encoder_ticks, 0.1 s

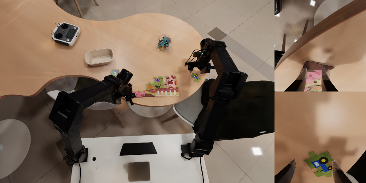R joints -11 133 113 -69 1 4, 453 -389 29, -1 -1 -100, -23 -97 1, 57. L joints -38 112 74 -33 11 -146, 327 22 15, 11 -32 -94, 95 32 0, 23. Camera 11 -4 805, 39 -1 -92, -4 -100 -1
1928,3558,3339,1268,2058,2090,57,1620,3320,2885,1677,2168,383,23

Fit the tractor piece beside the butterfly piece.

1924,3550,3322,1285,2051,1906,58,1620,3320,2885,1677,2168,383,22
